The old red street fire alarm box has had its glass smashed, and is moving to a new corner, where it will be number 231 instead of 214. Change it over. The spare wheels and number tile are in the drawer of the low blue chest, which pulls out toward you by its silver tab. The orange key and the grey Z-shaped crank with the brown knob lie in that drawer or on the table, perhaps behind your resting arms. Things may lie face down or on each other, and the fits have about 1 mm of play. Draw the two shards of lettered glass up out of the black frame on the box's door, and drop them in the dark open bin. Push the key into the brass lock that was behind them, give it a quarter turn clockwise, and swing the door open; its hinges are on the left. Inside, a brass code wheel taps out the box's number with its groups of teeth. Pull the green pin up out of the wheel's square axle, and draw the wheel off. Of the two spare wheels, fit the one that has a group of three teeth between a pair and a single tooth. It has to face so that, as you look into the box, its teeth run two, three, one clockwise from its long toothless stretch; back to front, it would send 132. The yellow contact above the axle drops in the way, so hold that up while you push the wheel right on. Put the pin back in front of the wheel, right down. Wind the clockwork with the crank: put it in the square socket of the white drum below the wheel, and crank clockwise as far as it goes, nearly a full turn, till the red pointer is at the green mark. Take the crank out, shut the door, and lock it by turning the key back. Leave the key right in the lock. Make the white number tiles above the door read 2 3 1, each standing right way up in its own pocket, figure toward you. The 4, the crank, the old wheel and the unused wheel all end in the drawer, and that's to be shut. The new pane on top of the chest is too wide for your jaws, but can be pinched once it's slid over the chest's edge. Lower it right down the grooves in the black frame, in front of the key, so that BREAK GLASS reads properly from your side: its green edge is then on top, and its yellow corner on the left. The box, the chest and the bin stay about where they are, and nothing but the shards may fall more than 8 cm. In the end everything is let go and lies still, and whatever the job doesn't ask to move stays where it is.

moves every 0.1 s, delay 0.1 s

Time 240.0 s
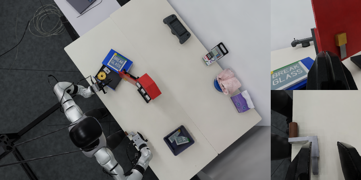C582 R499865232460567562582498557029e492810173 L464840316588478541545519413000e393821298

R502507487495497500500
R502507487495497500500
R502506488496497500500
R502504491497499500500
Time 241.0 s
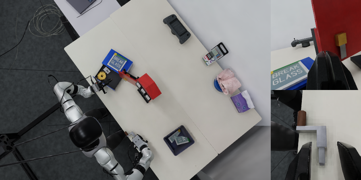C582 R499867229456570556579500562029e492811173 L464840316588478541545519413000e393821298

R501501497
hold
hold
hold
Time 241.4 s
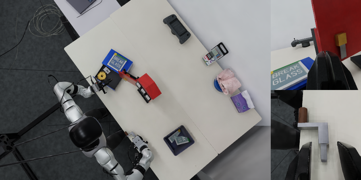C582 R499867228456571555579501561029e492811173 L464840316588478541545519413000e393821298

R498505503
R496510506500499500500
R495510506
R495509506
R495508505
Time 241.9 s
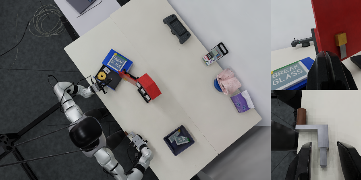C582 R498870229456571555578501562029e492814174 L464840316588478541545519413000e393821298

R494508506
R495505504
R495504505
R495505506
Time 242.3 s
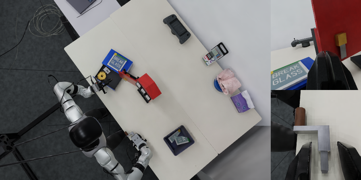C582 R497872230456571555579501562029e492816174 L464840316588478541545519413000e393821298

R494506507
R494506506
R495504504
R496501503
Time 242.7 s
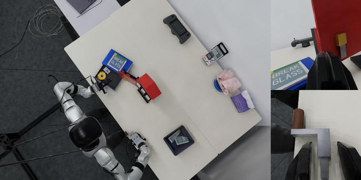C582 R496874232456571555579501562029e492817175 L464840316588478541545519413000e393821298

R497500503
R497500502
R497500502
R497500502
R497500502
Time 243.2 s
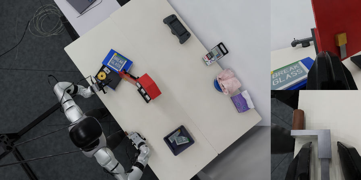C582 R495874232456571555579501562029e492817175 L464840316588478541545519413000e393821298

R498500501
hold
R500500501500500500477
R500500500500500500477
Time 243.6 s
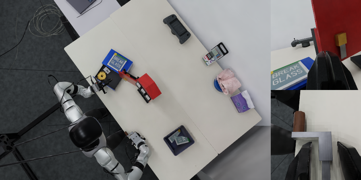C582 R495874232455571555578501562017e492817175 L464840316588478541545519413000e393821298

R500500500500500500489
R500500500500500500492
R500500500500500500492
R500500500500500500492
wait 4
R500490500
R500480500
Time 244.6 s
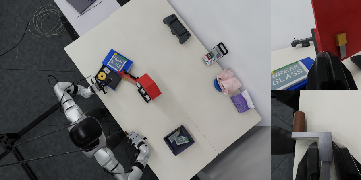C582 R495874232455571554578501563015e492816175 L464840316588478541545519413000e393821298

R500472500
R500469503
R500469503
R500470503
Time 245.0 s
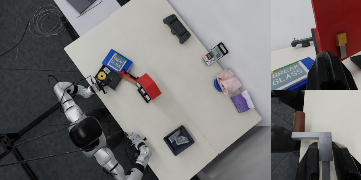C582 R495864232456572554578501563015e493809173 L464840316588478541545519413000e393821298

R499470503
R499470503
R500479503
R500489502
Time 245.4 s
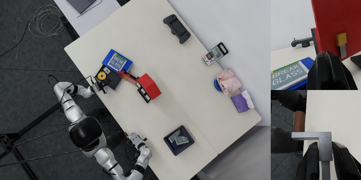C582 R495855232456572554578501563015e492802173 L464840316588478541545519413000e393821298

R500496502
R501497501
R502498501
R502498501
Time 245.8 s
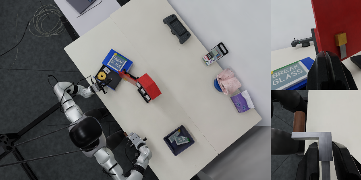C582 R495855232455571554578501563015e492801173 L464840316588478541545519413000e393821298

R502498500
hold
hold
hold
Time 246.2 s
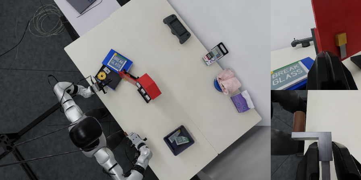C582 R495854232456571555578501562015e492801173 L464840316588478541545519413000e393821298

hold
R499500507503494496490 L500500500500500500528
R497500514506489492490 L500500500500500500528
R497501518508485488490 L500500500500500500518
R496501516507484487490
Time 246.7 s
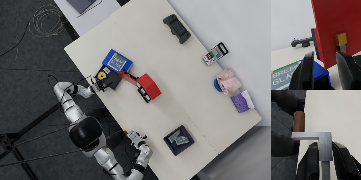C582 R495853236455570556574494567015e493803174 L464840316588478541545519413025e393821298

R496501517507483487490 L503504488497504502500
R495501517507483487490 L505507477493508504500
R495502517507484488490 L508511466490512506500
R496502516507484488490 L509514462489513507500
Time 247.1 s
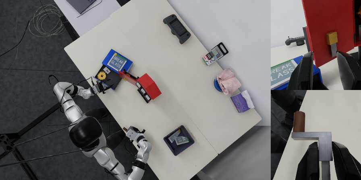C582 R493853244454571554555475580015e496810177 L465841309592483535538515409026e393821298

R498502510505489492490 L507511472492510505500
R498502510505490491490 L507511472492510506500
R497502513506488490490 L508512467490512506500
R497501512505489492490 L506509472491509505500
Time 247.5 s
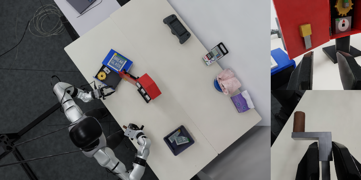C582 R492853248454571553540463584015e498814180 L468845299597493524524508403026e393821298

R498501512504489492490 L506510471491510505500
R497501514505488490490 L508512465490512506500
R497501512505490492490 L507510472492510505500
R497502511505489491490 L506510470491510506500
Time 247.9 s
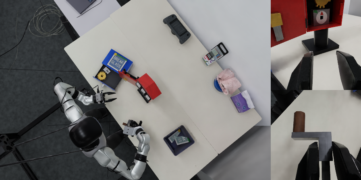C582 R491853253455572552525455585015e499817184 L471849289599501512512499401026e394823298

R497501514506487490490 L507511465490512506500
R497500513506490492490 L506509470491510505500
R498501512505490492490 L506510469491510506500
R497500514506488490490 L507511465490512506500
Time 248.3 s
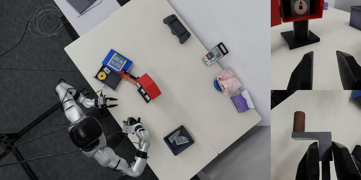C582 R491853256455573551511448584015e501820189 L473852279600508501501490401026e396825298

R497499513506489492490 L506509470492510505500e502511495
R498501511505490492490 L504509473492509505500e502510495
R498501511505491493490 L504507475493509504500
R497500512505491492490 L506505475493509503500
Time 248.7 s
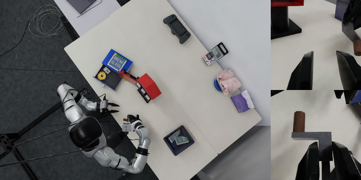C582 R490853261455574551496442581015e502821193 L475856270598513488491480402026e397828296

R497500509504492494490 L503506478494507504500
R498499507503495496490 L502505481494506503500
R499499504501497498490 L502503483495505502500
R498499503 L502502485496505502500
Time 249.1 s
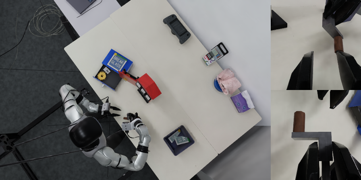C582 R490853262455574550489440579015e502822195 L477857264597515480485474405026e399831296

R498498503 L501503487497504502500
R498498503 L501502488496504502500
R498498503 L501501487496504501500
R498499502 L501502488496504502500
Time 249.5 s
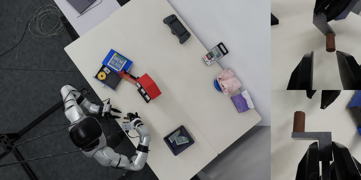C582 R489853263455574550488440579015e503822196 L477858261596517476482471406026e400832296

L500501490497503501500
L500500493
L500499495
L500499495
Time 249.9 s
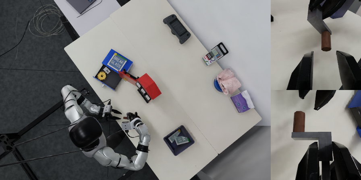C582 R489853263455575550487440579015e503822196 L477859260595518475481469407026e401833296

L500499496
L500499496
L500499497
L500499498
